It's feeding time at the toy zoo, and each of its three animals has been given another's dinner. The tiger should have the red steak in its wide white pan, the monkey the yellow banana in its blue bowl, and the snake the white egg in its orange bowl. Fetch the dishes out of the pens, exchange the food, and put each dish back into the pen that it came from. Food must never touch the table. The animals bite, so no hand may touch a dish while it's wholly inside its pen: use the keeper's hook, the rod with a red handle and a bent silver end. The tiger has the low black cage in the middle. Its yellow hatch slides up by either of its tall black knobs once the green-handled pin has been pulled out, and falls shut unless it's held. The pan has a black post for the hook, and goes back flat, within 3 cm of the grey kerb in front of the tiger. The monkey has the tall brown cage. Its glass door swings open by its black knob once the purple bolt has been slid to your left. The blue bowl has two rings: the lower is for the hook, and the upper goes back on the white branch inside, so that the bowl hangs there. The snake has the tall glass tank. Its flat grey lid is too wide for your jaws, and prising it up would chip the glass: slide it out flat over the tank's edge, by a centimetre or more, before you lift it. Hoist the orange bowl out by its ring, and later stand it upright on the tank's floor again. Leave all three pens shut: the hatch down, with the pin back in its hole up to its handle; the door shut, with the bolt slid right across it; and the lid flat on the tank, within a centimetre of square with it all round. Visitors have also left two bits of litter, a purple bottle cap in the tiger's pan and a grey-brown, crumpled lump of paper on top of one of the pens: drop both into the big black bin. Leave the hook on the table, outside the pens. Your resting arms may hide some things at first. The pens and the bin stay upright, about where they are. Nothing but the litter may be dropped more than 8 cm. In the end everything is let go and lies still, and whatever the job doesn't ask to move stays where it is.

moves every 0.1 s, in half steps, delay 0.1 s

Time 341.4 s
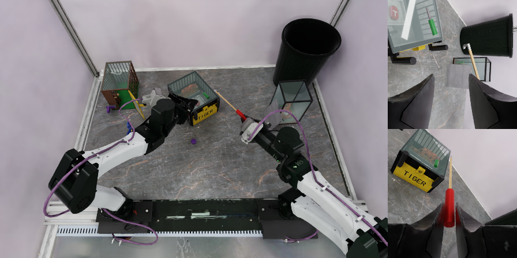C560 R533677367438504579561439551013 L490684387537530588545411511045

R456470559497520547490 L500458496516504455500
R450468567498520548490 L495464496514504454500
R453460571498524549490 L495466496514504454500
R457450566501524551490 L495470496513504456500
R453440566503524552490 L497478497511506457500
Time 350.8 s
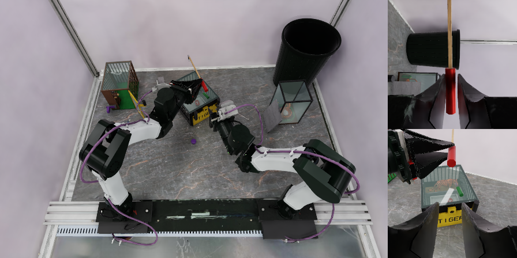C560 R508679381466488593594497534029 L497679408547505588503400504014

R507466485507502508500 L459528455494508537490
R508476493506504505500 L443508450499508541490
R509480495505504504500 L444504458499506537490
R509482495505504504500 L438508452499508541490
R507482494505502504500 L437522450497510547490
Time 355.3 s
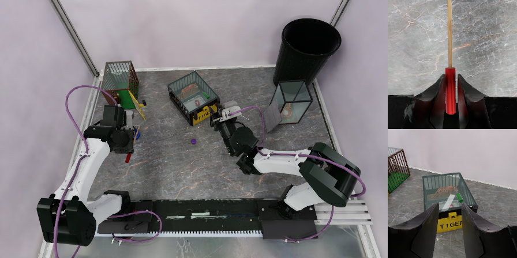C560 R509675379467483593594499533030 L427709350502591540600500495014

L493486510502500501490
L493486501
L494484495501500503490
L492482488
L492482483498500504490
L493482481
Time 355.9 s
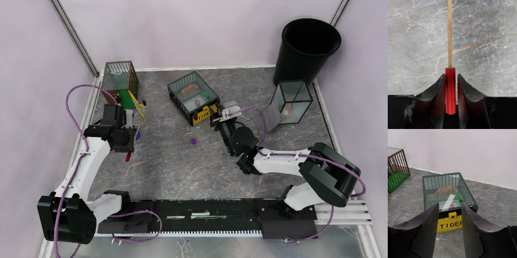C560 R509675379467483593594499533030 L427708351503591541600499495014

L493486486497498503490
L494488489497496501490
L494488493
L495488498
L495488498
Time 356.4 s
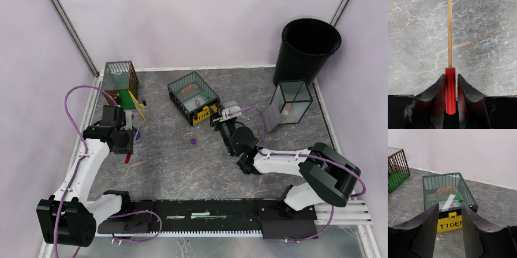C560 R509675379467483593594499533030 L426708349503592540600499495014

L495488498
L496488500
L496490500
L496494500
L496498498
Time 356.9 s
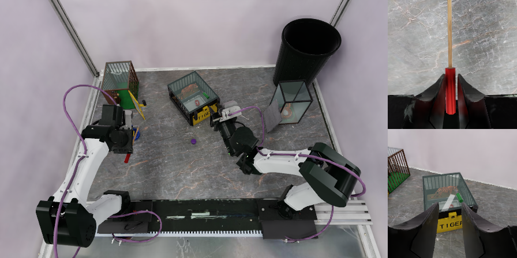C560 R509675379467483593594499533030 L426707349503592540600499495014

hold
hold
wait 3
R488510512489492495500 L497502501497498501490
R477520527476486489500 L494506499
R479534547465482484500 L487508499495494502490
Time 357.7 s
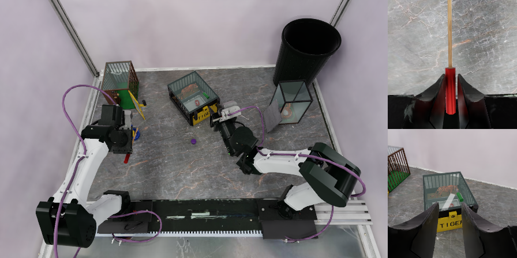C560 R508677380465487593594498535030 L426706349502592540600499496014

R489540563458484481500 L483512494493492501490
R497556571452482476500 L479508493493490501490
R493570569444480473500 L478506490496488500490
R487578569441476471500 L482504492496492500490
R487578564438476472500 L487502494497494501490
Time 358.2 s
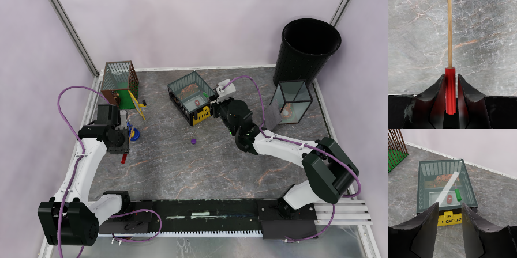C560 R507680396458513590590496543030 L422707348499592538600500504014

R490574561441476471500 L495502496
R494570558441476471500 L501500498
R492566558447478476500
R492562558453478479500
R486556551473484488500 L503500499502502501490
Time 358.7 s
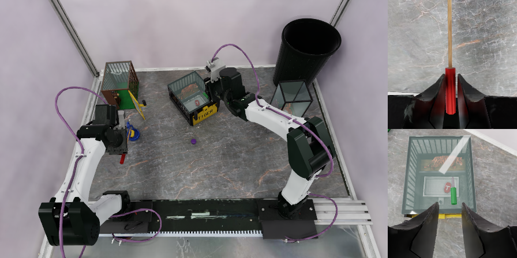C560 R505689412453544576585499553030 L421707348498592538600500505014

R483546543489488495500 L503498499
R481532533502494501500 L503496499503502499490
R484510526507496503500 L503498499
R488496523510498502500 L503494497504502500490
R492490518510500502500 L503492497507502499490
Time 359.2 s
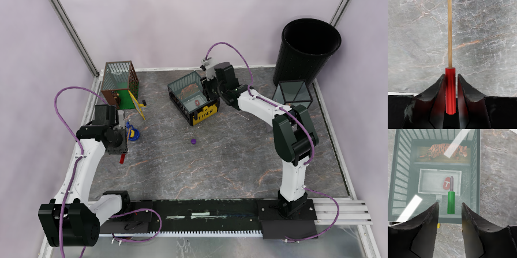C560 R503700417452552570583501556030 L421706348498592539600500505014

R493494515510500502500 L503490497507502499490
R495502511506500501500 L503492499507502499490
R496510509 L503496499
R498516505 L503498499
R500518504503502497500 L503498499503502499490
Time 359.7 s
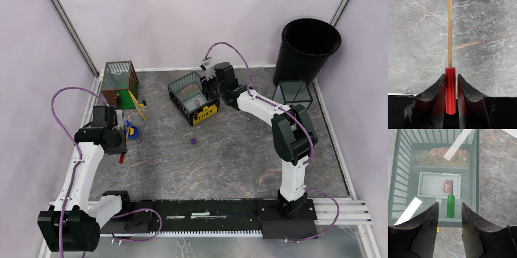C560 R502699418451551571583501556030 L421704348498590543600500506014

R501516503 L503494499506502501490
R503516503 L504488502509502500490
R503514503 L504490502507502499490
R503514503 L504496502
R503514503
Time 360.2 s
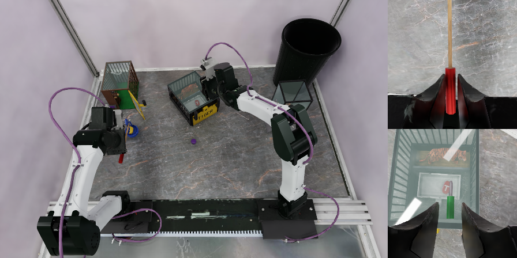C560 R502699418451550571583501556030 L421703348498589545600500506014

R503514503
R501514503 L504502502
R502508501 L504502502
L504502502
R498496499
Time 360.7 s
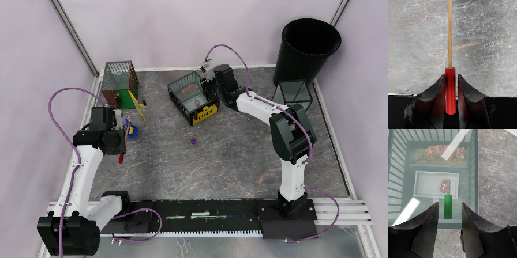C560 R503702418453551572583499555030 L421703348498589545600500506014

R496494500
R496496498
hold
hold
hold
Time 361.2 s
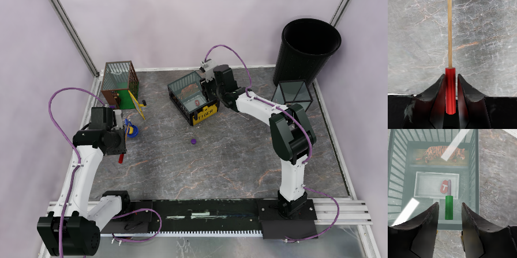C560 R502702418453551572583499555030 L421702348498589546600500506014

hold
hold
hold
hold
hold
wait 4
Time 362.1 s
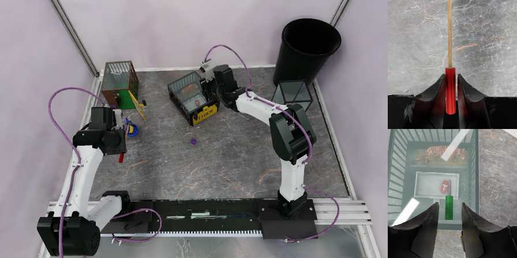C560 R502702418453551572583499555030 L421703348498589546600499505014

hold
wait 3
R498502499 L495504520506502501490
R497506497498498499500 L493508541513506501490
R497516497496498498500 L480512563519506502490
R495528496495498498500 L467514579523504502490
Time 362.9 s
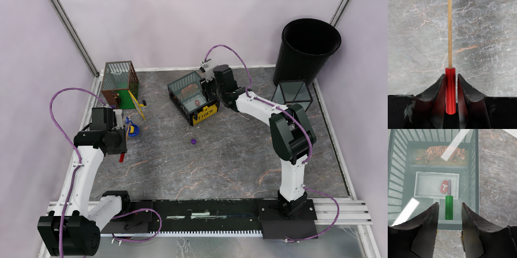C560 R502702418453551572583499555030 L421704351499587549600499503014

R495538496493498497500 L459514587525502503490
R495548496491498496500 L456512588527502503490
R495550496489498495500 L461510588524502504490
R495546498491498496500 L462508586523500504490
R496532498493498497500 L470490592521500503490
